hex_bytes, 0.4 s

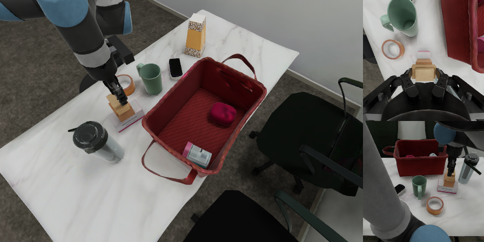R -214 440 321, 0 100 -1, 63 0 -78, 68. Camera 603, -1 89 45, 100 1 0

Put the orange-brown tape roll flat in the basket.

87B71151180080080033D
